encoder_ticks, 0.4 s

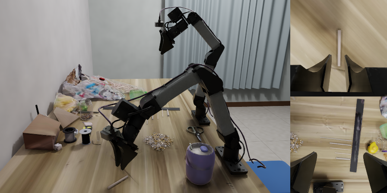R joints -10 77 126 -87 -6 -10, 249 -271 425, 78 -5 -62, 0 -100 7, 87. L joints 6 114 81 -20 -24 -28, 473 343 78, 50 47 -73, 68 -73 -1, 25. Camera 424 1114 597, -6 -95 -31, -100 6 0
1929,2929,3478,1063,1984,1936,87,2121,3342,2970,1816,1770,1727,25

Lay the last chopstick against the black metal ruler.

1929,2929,3478,1063,1984,1936,87,2125,3394,2944,1896,1776,1733,26
